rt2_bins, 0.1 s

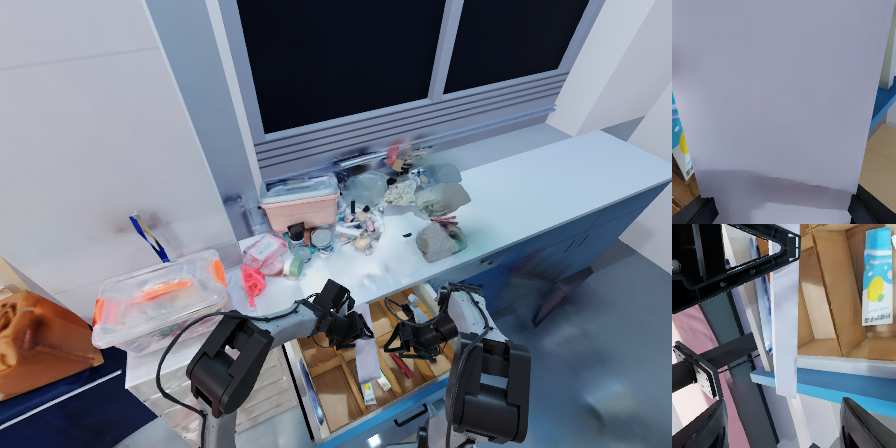R 216 -186 114, -2 70 -71, -3 -71 -70, 56. L 283 -114 44, -4 -67 -75, 4 -75 66, 55. Camera -83 -31 886, 70 -3 -71, -7 -100 -2

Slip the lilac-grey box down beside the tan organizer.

0 128 128 128 128 128 128 109 128 128 128 128 128 129 142
